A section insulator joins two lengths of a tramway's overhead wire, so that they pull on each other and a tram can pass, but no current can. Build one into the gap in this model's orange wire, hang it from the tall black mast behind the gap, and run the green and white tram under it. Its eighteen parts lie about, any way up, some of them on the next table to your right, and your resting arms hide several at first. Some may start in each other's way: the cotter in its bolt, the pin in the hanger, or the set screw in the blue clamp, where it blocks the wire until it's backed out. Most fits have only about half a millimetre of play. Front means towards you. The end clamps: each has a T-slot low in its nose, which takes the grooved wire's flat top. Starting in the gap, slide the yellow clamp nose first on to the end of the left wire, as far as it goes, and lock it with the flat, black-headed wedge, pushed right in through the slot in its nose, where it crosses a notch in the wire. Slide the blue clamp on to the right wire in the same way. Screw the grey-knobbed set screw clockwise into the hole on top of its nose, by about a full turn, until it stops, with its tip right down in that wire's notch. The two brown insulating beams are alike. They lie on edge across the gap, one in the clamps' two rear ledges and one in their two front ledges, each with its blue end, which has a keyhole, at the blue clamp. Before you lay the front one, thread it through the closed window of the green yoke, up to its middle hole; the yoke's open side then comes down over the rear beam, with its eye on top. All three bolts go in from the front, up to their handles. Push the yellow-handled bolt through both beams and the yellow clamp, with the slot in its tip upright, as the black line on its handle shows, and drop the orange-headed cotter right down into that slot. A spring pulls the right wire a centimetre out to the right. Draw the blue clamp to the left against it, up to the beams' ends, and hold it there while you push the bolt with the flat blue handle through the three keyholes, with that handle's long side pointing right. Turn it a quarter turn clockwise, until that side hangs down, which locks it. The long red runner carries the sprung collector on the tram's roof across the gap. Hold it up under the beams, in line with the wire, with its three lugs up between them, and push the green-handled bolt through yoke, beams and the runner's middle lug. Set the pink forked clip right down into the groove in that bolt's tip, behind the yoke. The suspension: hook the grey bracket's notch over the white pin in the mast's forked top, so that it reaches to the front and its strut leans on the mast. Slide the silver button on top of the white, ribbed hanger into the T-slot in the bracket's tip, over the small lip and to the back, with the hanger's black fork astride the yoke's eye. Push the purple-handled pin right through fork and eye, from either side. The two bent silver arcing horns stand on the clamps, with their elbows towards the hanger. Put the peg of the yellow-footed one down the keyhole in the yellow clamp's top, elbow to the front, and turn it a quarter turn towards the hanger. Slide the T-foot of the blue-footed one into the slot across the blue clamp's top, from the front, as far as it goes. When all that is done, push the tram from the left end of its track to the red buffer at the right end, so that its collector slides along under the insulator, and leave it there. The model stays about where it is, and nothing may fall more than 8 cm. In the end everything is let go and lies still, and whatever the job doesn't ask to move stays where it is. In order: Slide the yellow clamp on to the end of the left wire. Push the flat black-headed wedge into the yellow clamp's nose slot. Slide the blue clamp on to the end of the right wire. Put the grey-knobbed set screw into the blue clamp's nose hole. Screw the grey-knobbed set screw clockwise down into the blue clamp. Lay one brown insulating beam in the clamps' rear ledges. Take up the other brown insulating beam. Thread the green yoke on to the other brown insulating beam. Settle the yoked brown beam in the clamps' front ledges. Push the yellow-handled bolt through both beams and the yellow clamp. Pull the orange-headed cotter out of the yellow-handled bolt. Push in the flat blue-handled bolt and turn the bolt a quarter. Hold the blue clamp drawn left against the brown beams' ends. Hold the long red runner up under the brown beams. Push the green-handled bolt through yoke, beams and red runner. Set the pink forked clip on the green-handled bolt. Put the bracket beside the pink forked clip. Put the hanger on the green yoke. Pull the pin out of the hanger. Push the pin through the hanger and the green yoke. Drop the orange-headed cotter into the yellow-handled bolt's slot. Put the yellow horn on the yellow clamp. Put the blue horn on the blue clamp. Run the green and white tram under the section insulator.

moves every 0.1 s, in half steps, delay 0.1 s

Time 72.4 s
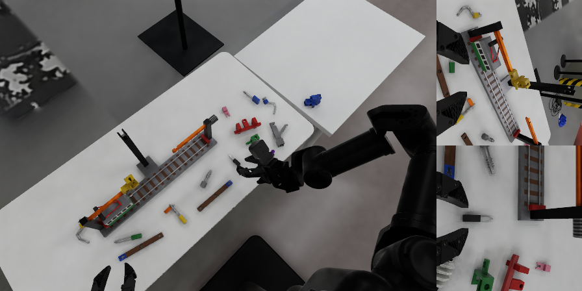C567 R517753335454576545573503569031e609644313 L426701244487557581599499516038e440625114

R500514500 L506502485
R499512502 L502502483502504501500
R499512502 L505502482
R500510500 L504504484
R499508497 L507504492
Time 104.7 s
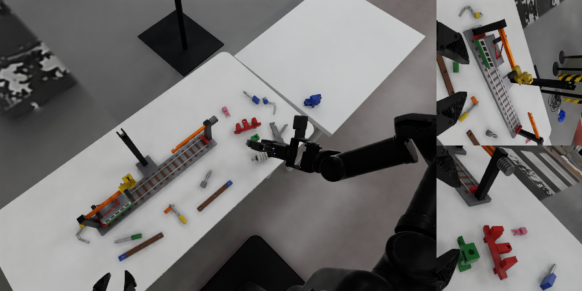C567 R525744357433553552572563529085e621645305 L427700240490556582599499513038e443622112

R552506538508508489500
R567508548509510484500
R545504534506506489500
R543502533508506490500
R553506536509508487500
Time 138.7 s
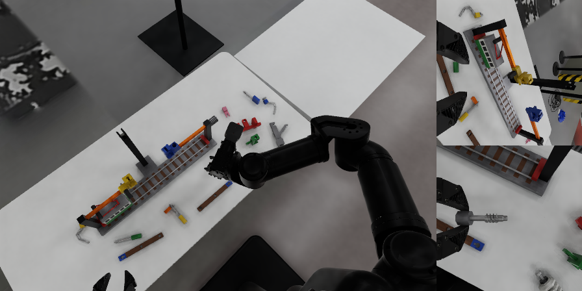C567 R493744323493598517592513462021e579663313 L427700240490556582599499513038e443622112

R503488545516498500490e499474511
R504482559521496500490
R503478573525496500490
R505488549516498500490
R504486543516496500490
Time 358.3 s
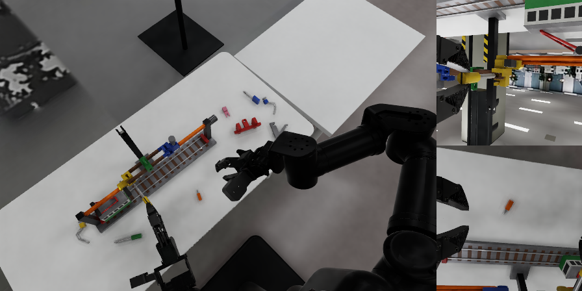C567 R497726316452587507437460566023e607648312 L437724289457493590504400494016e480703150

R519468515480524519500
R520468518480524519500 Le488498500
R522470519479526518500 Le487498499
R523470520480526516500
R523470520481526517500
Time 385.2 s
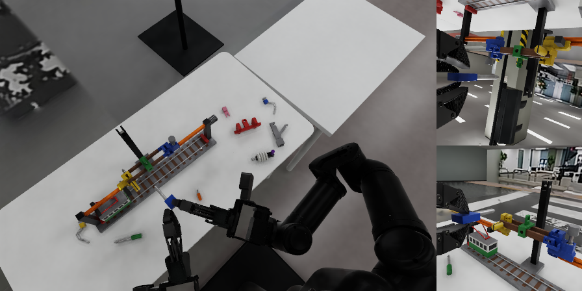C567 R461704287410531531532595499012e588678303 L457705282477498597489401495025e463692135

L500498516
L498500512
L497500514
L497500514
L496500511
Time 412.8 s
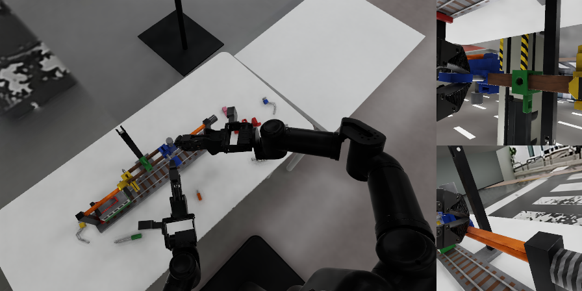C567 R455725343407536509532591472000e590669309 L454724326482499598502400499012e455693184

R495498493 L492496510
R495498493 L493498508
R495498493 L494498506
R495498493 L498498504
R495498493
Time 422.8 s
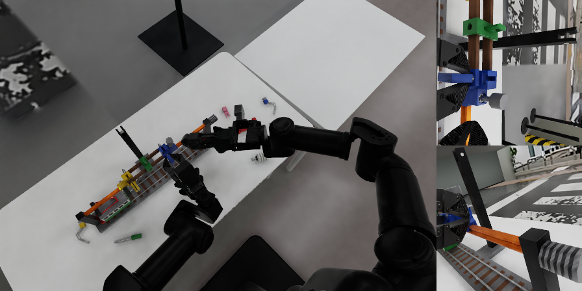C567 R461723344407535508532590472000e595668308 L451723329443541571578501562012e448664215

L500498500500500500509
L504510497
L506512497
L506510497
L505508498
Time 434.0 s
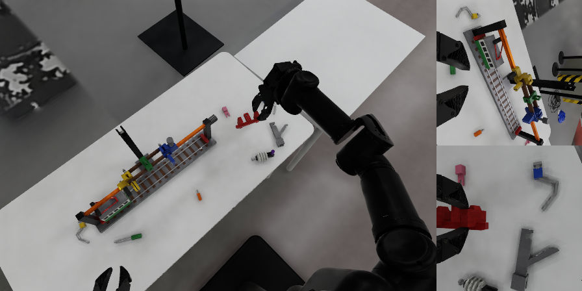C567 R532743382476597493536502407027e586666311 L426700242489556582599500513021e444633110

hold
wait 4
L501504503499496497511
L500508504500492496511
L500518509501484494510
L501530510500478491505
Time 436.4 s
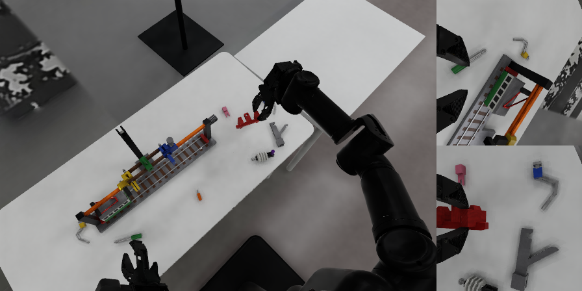C567 R532743382476597492536502407027e586666311 L423730256446566553541466584032e425655154

L501546514500466484500
L500544516501466485500
L501546514501466485500
L501546514501466485500
L501546514501464485500
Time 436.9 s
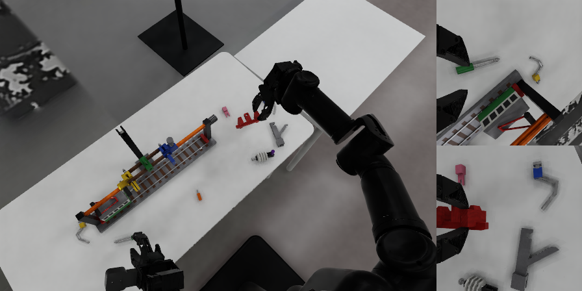C567 R532743382476597492536502407027e586666311 L423741260442573537509461592032e429666170

L499544513501468487500
L498540512501476489500
L496532507499482493500
L498528504500488496500
L498524504500492496500
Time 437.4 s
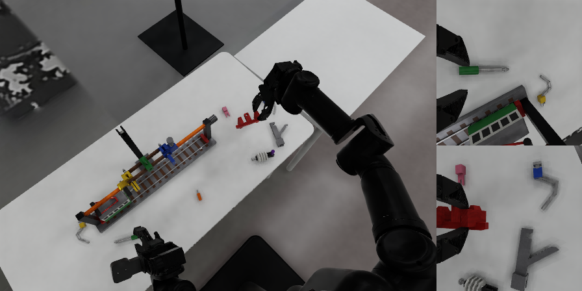C567 R532743382476597492536502407027e586666311 L422749264442577525487460591032e434674179

L498522499499494497500e507504513
L499518502499494497500e506502515
L499514502
L497512501
L497516501
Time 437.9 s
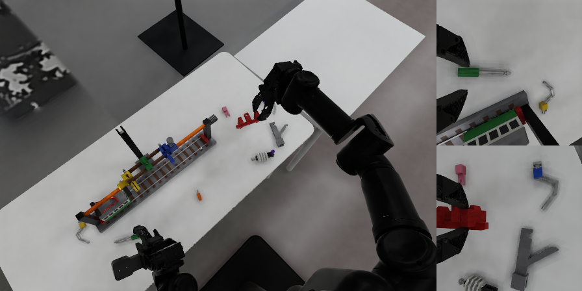C567 R532743382476597492536502407027e586666311 L421753265442578522481461590032e436675182

L500516500
L503510499
L504506497
L505506498
L505506496
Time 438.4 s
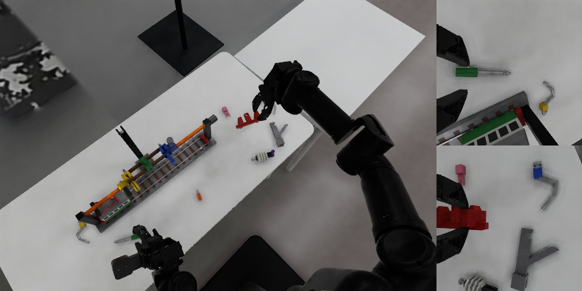C567 R532743382476597492536502407027e586666311 L420755265442578522481461590032e437676182

L505506496
L504504497
hold
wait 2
L499508502500498500500
L495514504
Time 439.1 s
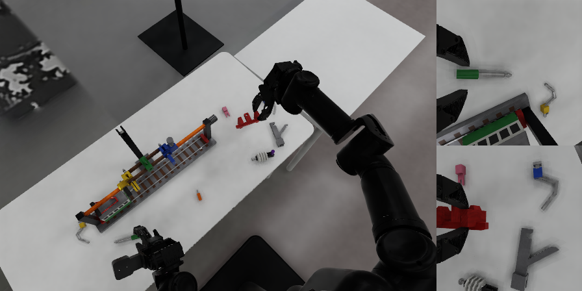C567 R532743382476597492536502407027e586666311 L421756265442579522481461590032e437677182

L490524506502494501500
L484530507502494501500
L485530506
L485526503
L489522503
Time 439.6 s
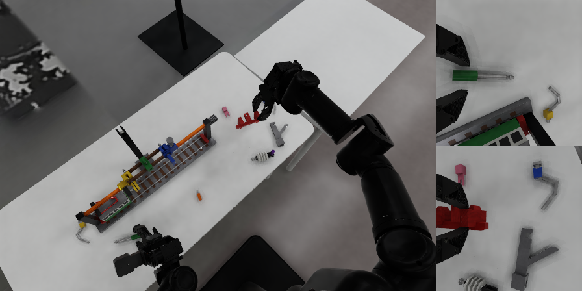C567 R532743382476597492536502407027e586666311 L419762266442578521478460589032e440680184

L490520501
L493512501
L496512495
L500500500500500500500
L500500500
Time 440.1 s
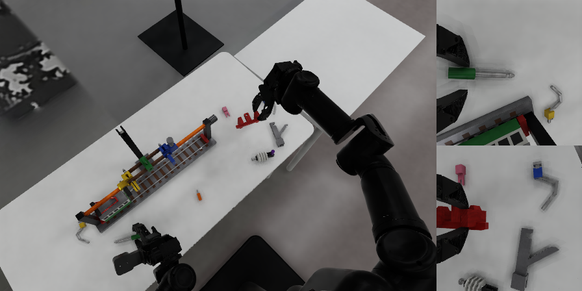C567 R532743382476597492536502407027e586666311 L417764268441578522479459589033e442681184

hold
L496500500
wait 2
L501496498
L504492497
L506484497
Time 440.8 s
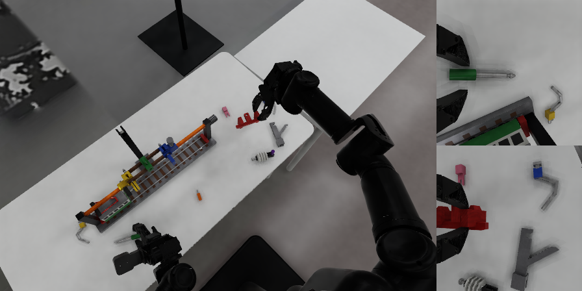C567 R532743382476597492536502407027e586666311 L418764267442578521478460589033e441681184

L506476497
L506472497
L508474498
L507474499
L508474498
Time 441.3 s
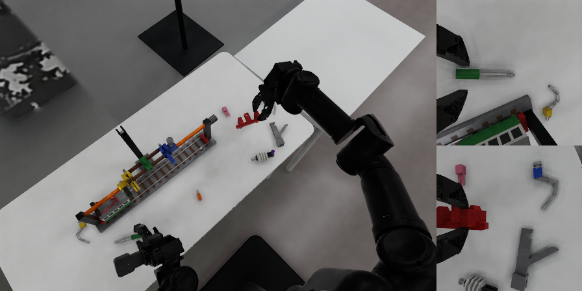C567 R532743382476597492536502407027e586666311 L420759266442579521478460589033e440679184

L505478498
L504482497
L500488500
L499494502
hold
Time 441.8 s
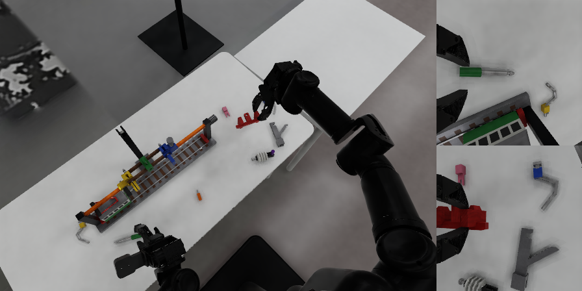C567 R532743382476597492536502407027e586666311 L422756266442579521478460589033e438677184

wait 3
L498494499501504503500
L499492497501508503500
L501486494502516505500
L505478496504524509500
L508472493505532512500
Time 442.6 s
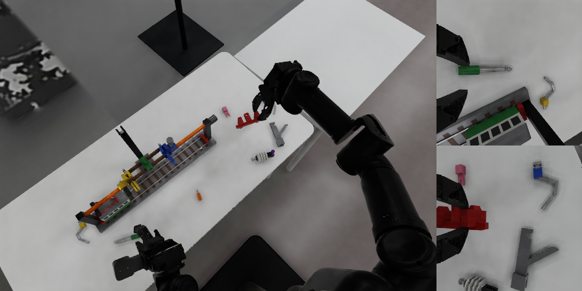C567 R532743382476597492536502407027e586666311 L421753265441576527487458590033e436675181

L511468492504536514500
L509470491503536515500
L511472492504536514500
L509476491504536514500
L507476492503536515500
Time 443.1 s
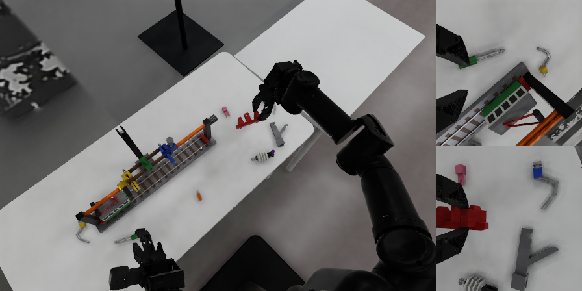C567 R532743382476597492536502407027e586666311 L423745264444567548520455587033e430669168

L507478492501534514500
L507480492501534514500
L506480494501536514500
L504484493501536514500
L501484494500534516500
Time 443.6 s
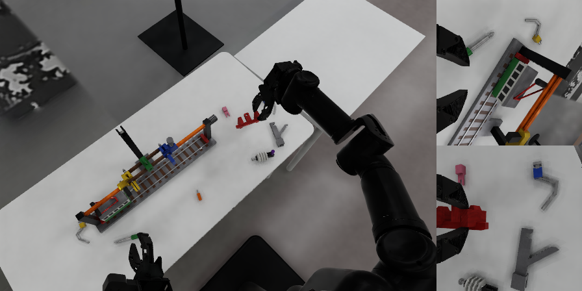C567 R532743382476597492536502407027e586666311 L425740263454559566552458574033e426660156

L503486495499534515500
L503486495499536515500
L500484496499534515500
L498488495498534517500
L497488496498534517500
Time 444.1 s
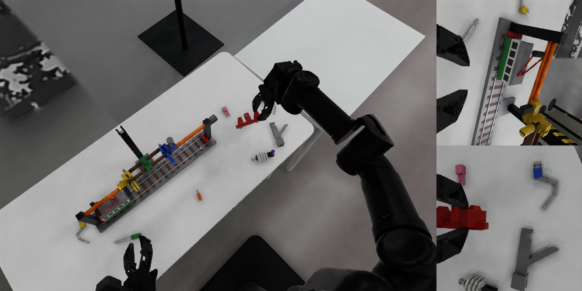C567 R532743382476597492536502407027e586666311 L426736262470554579578467553033e425651147

L496490495496532516500
L496490495495532518500
L497490496497534519500
L495492497495534518500
L493494496492532518500
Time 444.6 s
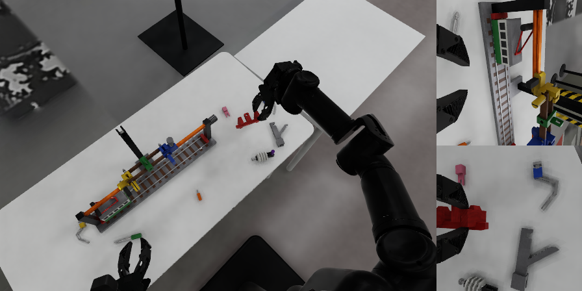C567 R532743382476597492536502407027e586666311 L427734262487553584595482526033e425645142

L494492499494532519500
L496494498492532518500
L495496497492530518500
L494494499491530520500
L495498497488530521500
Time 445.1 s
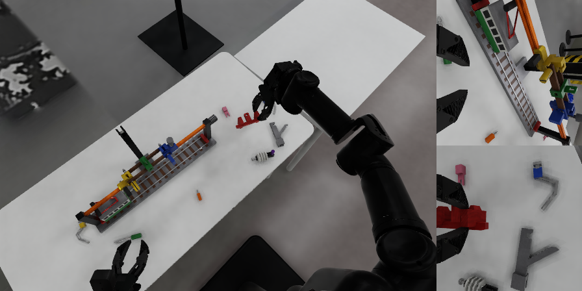C567 R532743382476597492536502407027e586666311 L427733261503558581600499498033e424640142

L496498500488530521500
L496498503488530521500
L496502503488528521500
L497502501487528523500
L498504499485526524500
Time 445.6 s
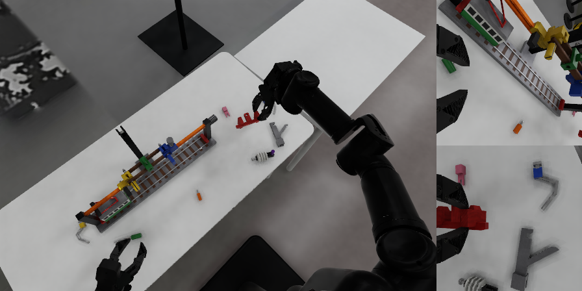C567 R532743382476597492536502407027e586666311 L427734261511568573594516470033e422636146

L497504501485526524500
L501504503485526524500e494490527
L499506502485524524500e494490528
L502506505487524525500
L502508505484524525500
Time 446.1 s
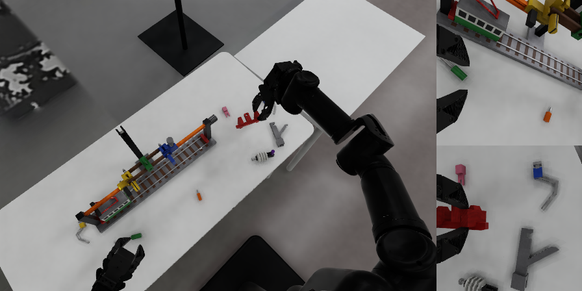C567 R532743382476597492536502407027e586666311 L426735260510579560580530448033e421632153

L501512503483520527500
L501512503482520529500
L499514502482518529500
L498514504482516529500
L496518503483516532500
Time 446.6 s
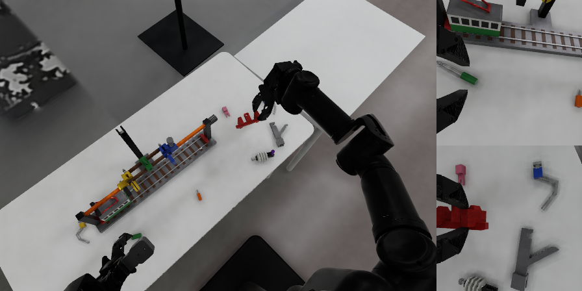C567 R532743382476597492536502407027e586666311 L425739261498589546561538430033e420627167

L498520504483516532500
L496524503482512533500
L495524504482510533500
L501532503483508532500
L497532505484506533500
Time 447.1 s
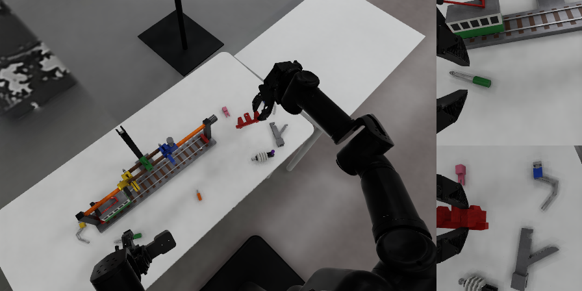C567 R532743382476597492536502407027e586666311 L423743262477591534542541419033e422626185

L497536505485504531500
L498536508487504527500
L498530504488502521500
L499524502491500516500
L498520504495500513500
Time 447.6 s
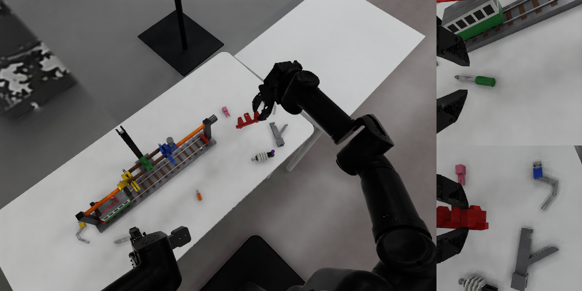C567 R532743382476597492536502407027e586666311 L421751264454585524528540412033e430635205

L501518503496500511500
L500518500494500511500
L502514501496500507500
L500514500496500507500
L496514500497500510500
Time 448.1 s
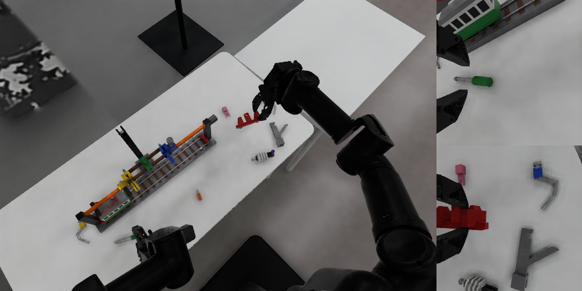C567 R532743382476597492536502407027e586666311 L420754265446582521524539411033e435641211

L500510500
L502506496
hold
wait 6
L496508503500498500500
L493514505
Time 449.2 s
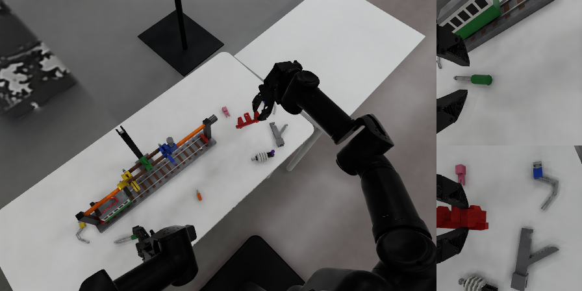C567 R532743382476597492536502407027e586666311 L420756265443580520522539411033e437644213

L490524506499496497500
L486530504
L485530503498496499500
L487528499
L490524501
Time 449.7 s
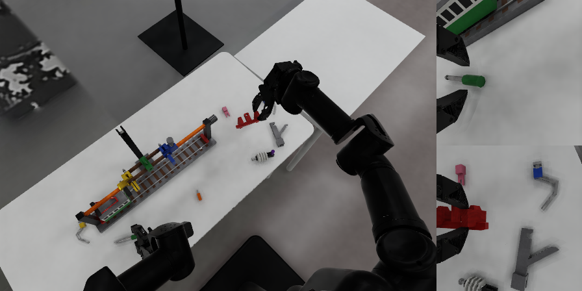C567 R532743382476597492536502407027e586666311 L417762266443580519525539411033e439647214

L491520500
L496514500
L498514495
L500500500500500500500
L500500500
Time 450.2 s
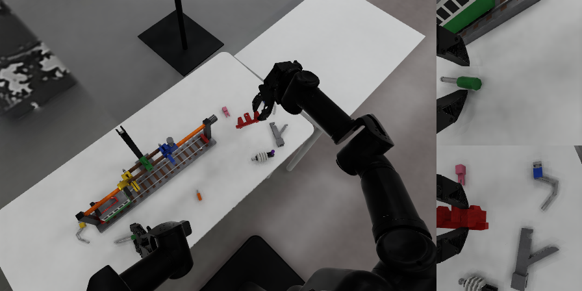C567 R532743382476597492536502407027e586666311 L415764268443580519525539411033e440648214

L504502500
hold
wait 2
L504498497
L505492498
L509484496
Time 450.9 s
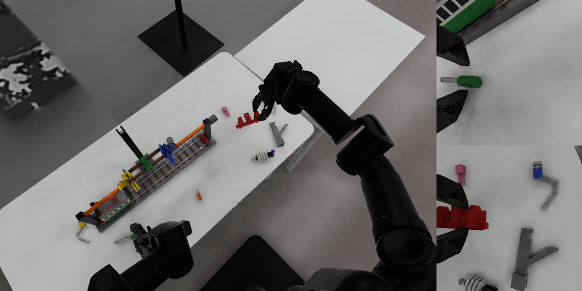C567 R532743382476597492536502407027e586666311 L416764267443580519525539411033e440648215

L506476497
L505472498
L506472501
L507472499
L507472499
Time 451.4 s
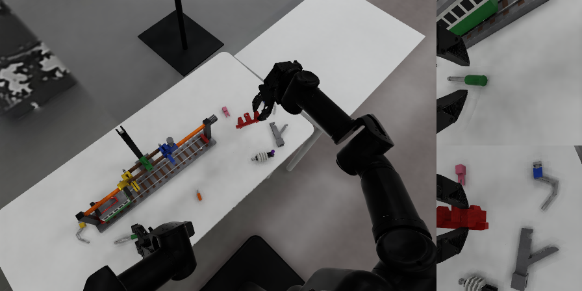C567 R532743382476597492536502407027e586666311 L418759266443580518525538411033e439645214

L506478501
L504482502
L500488500
L497492501
L496496503
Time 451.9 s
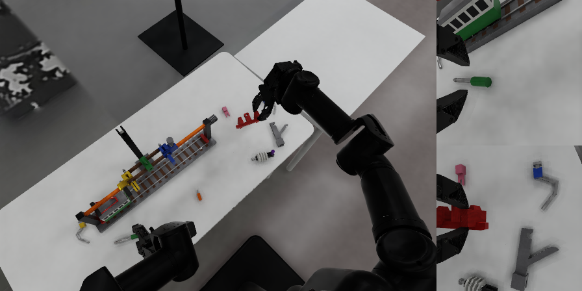C567 R532743382476597492536502407027e586666311 L420755266443580519525538411033e438643214

L496496503
L497496501
L497496501
hold
hold
hold
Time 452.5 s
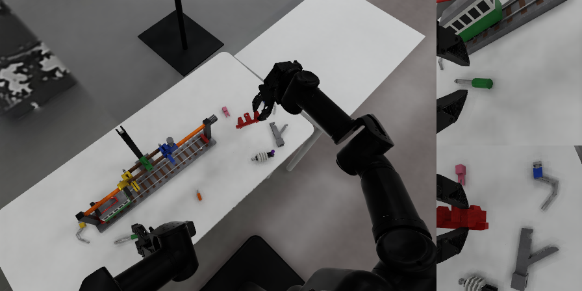C567 R532743382476597492536502407027e586666311 L420755266443580519525539411033e438643214

hold
L497508501
L495516502500498500500
L489530499498496499500
L490540497498494499500
L488538498
L491536500
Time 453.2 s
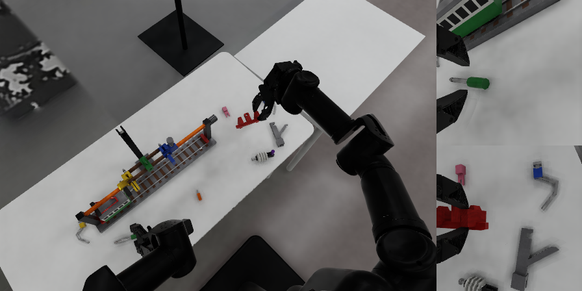C567 R532743382476597492536502407027e586666311 L417760267442580517528539412033e439646214

L491530500
L492526498
L496518498
L500516496
L506516494496500498467
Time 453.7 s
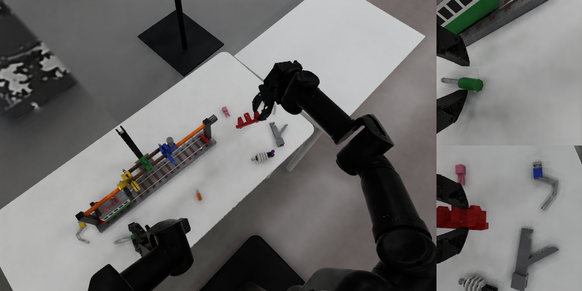C567 R532743382476597492536502407027e586666311 L414764268441579518528540413033e440649215

L508516490496500498467
L510512490496500498474
L509510491496500498484
L509510491496500498484
L508510490496500498484
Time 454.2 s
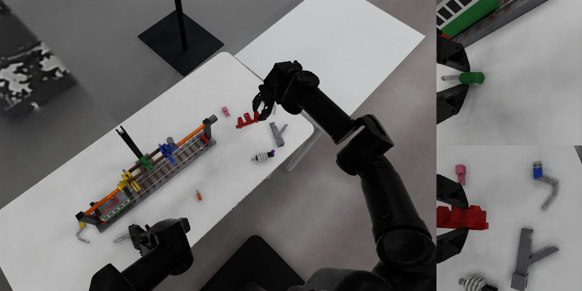C567 R532743382476597492536502407027e586666311 L414764268441579517528540413017e441649215

L508506490e497506494
L508500490e493502492
L509488491
L509474496
L506458501
L506452501
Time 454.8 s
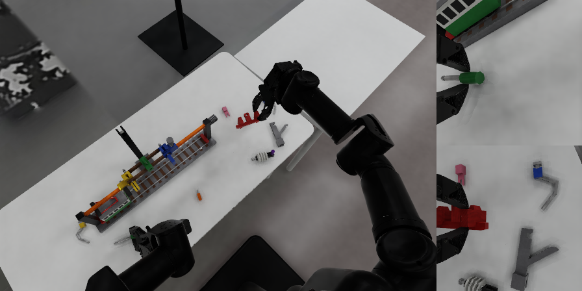C567 R532743382476597492536502407027e586666311 L415761266442580516528538412017e439648214

L506460501
L506472501
L504486500
L500496500
L499500497
